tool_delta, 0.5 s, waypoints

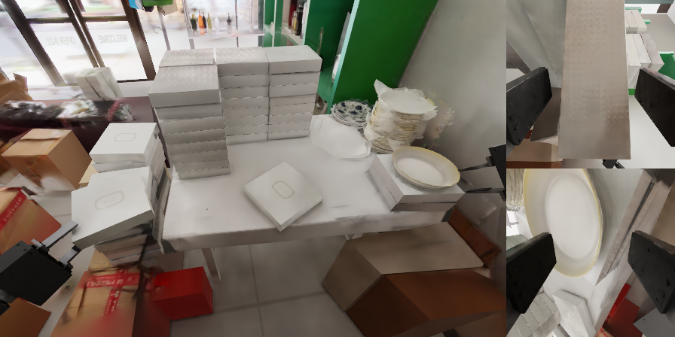R 599 443 417, -21 78 59, 27 62 -73, 55. L -477 537 308, 42 0 91, 0 -100 0, 66. Base. Head 0 44. Camera 613, 0 69 72, 100 0 0

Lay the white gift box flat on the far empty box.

R500500500500500500501 L500500528500500500498
